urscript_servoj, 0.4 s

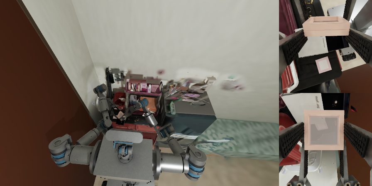R joints 152 -107 -120 -62 38 93 151, 449 143 115, 15 51 -85, -96 27 0, 69. L joints 23 115 45 64 -155 127 117, 459 176 122, -14 -49 -86, -96 28 0, 69. Camera -123 -63 1204, 64 3 -77, 8 -100 3
servoj([2.6450, -1.8749, -2.0938, -1.0755, 0.6702, 1.6286, 2.6423]) # right
rq_move(67) # right
servoj([0.4029, 2.0006, 0.7907, 1.1254, -2.7017, 2.2196, 2.0463]) # left
rq_move(66) # left

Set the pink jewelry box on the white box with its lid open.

servoj([2.5871, -1.8337, -2.0807, -1.1564, 0.6923, 1.6065, 2.6300]) # right
rq_move(96) # right
servoj([0.4029, 2.0007, 0.7905, 1.1255, -2.7005, 2.2199, 2.0475]) # left
rq_move(69) # left
